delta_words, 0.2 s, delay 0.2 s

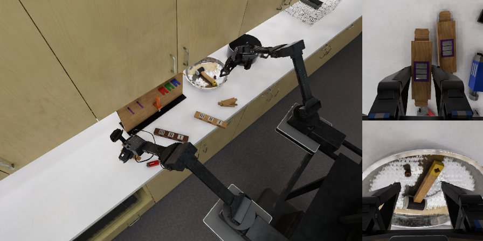R 279 1033 999, -28 96 6, -43 -7 -90, 64. L -275 1077 441, -29 95 14, 47 2 88, 30. Camera 1132, 0 86 52, 100 0 0

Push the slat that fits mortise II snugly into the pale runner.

R up 25 near 50 tipnear 8 cw 9 tipleft 1 open 1 L right 54 up 29 away 51 cw 13 close 14
